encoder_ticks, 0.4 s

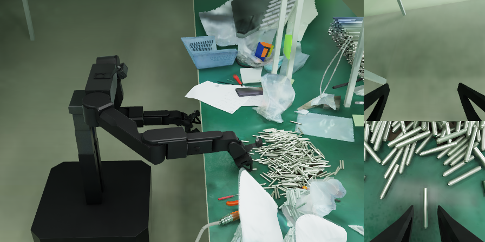R joints -89 48 92 -59 -91 -5 56, 755 -398 24, 51 6 -86, 12 -99 0, 33. L joints 5 -9 0 85 0 0 -35, 601 283 -261, 82 11 -56, 2 -99 -16, 99. Torso joints 200. Base. Camera 431 -1785 1212, 2 82 -56, 100 -3 0
1033,2590,3100,1373,1010,1996,2686,33,2106,1940,2048,3017,2051,2052,1648,99,200,0,0,2048

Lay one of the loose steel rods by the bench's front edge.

1036,2586,3100,1383,1010,1999,2685,34,2106,1940,2048,3017,2051,2052,1648,99,200,0,0,2048
